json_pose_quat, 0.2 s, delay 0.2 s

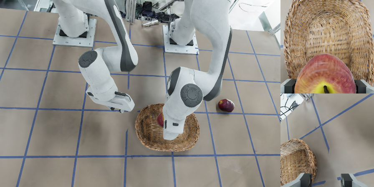R 599 -53 170, 33 33 -89, -32 -84 -43, 38. L 637 173 169, 1 -1 -100, 99 -11 1, 70. Camera 809 -25 847, -40 11 -91, 0 99 12
{"right": {"position": [0.599, -0.053, 0.170], "rotation": [0.200, -0.951, 0.196, -0.132], "gripper": 0.038}, "left": {"position": [0.637, 0.173, 0.169], "rotation": [0.006, 0.746, 0.666, 0.000], "gripper": 0.070}}

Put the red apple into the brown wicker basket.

{"right": {"gripper": 0.040}, "left": {"position": [0.647, 0.135, 0.138], "rotation": [-0.002, 0.717, 0.697, -0.001], "gripper": 0.065}}
